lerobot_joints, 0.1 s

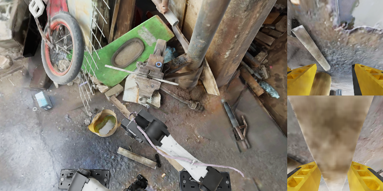R joints 52 170 89 -19 17 11, 241 -10 107, 12 -30 -95, 66 -69 30, 42. L joints -111 160 50 10 -12 16, -34 49 130, 26 8 -96, -76 63 -16, 74. Camera 50 7 1269, 36 1 -93, 2 -100 0
{"right_j1.pos": 52.1, "right_j2.pos": 169.8, "right_j3.pos": 89.0, "right_j4.pos": -19.4, "right_j5.pos": 16.7, "right_j6.pos": 10.7, "right_grip.pos": 45, "left_j1.pos": -110.7, "left_j2.pos": 160.2, "left_j3.pos": 50.0, "left_j4.pos": 10.1, "left_j5.pos": -12.1, "left_j6.pos": 16.5, "left_grip.pos": 78}

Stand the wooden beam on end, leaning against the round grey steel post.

{"right_j1.pos": 52.4, "right_j2.pos": 167.9, "right_j3.pos": 89.0, "right_j4.pos": -19.6, "right_j5.pos": 16.6, "right_j6.pos": 11.1, "right_grip.pos": 0, "left_j1.pos": -110.7, "left_j2.pos": 160.2, "left_j3.pos": 50.0, "left_j4.pos": 10.1, "left_j5.pos": -12.1, "left_j6.pos": 16.5, "left_grip.pos": 80}
